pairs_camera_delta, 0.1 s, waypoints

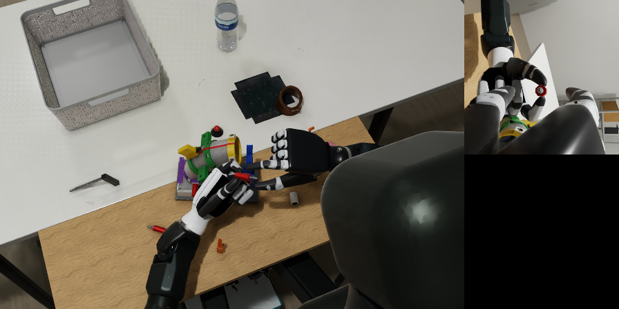R 39 41 957, -93 36 9, -30 -58 -76, 56, tips -19 36 218, -13 104 212, -21 60 145, -42 70 137, -64 81 133. L 14 41 963, 40 -45 -80, 35 -73 59, 12, tips 25 101 183, 18 136 181, 26 99 132, 45 106 120, 66 117 112. Camera 1107, 0 -48 -88

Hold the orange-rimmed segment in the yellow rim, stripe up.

R: position x=+22 y=-17 z=+18 rotation rx=-0.7 ry=+4.9 rz=+0.2 grip=+25 thumb thumb_x=+1 thumb_y=-10 thumb_z=+0 index index_x=+1 index_y=+7 index_z=+0 | L: position x=-4 y=+3 z=-1 rotation rx=+1.0 ry=-7.1 rz=+0.1 grip=-12 thumb thumb_x=+0 thumb_y=+0 thumb_z=+0 index index_x=+0 index_y=+0 index_z=+0
